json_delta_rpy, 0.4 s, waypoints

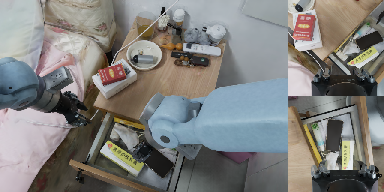R 331 -36 51, 11 19 -98, -84 55 1, 75. L 421 136 70, 15 -33 -93, -91 -41 0, 47. Camera 120 -25 791, 46 -2 -89, 0 -100 2

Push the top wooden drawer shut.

{"right": {"position": {"x": 2.3, "y": -17.0, "z": 10.7}, "rotation": {"roll": -1.7, "pitch": -0.5, "yaw": -0.4}}, "left": {"position": {"x": -48.3, "y": 18.3, "z": -14.6}, "rotation": {"roll": -3.3, "pitch": -1.4, "yaw": 1.4}, "grip": 0.37}}
